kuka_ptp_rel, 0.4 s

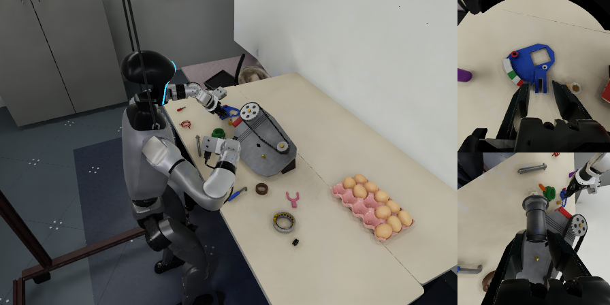R joints -53 -73 44 -30 0 -6 44, 243 -31 115, 20 69 -70, 45 56 69, 30. L joints -42 62 -25 14 -90 40 37, 353 298 34, 64 20 -74, 30 -95 1, 36. Camera -68 -805 863, 28 68 -67, 93 -38 0

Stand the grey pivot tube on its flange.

R: PTP_REL {A1 -5.05, A2 1.86, A3 2.16, A4 2.97, A5 -17.69, A6 -16.51, A7 -0.58}
R: GRIP(0.0)
L: PTP_REL {A1 -0.01, A2 -0.07, A3 -0.07, A4 0.19, A5 0.20, A6 -0.09, A7 -0.22}
L: GRIP(35.9)
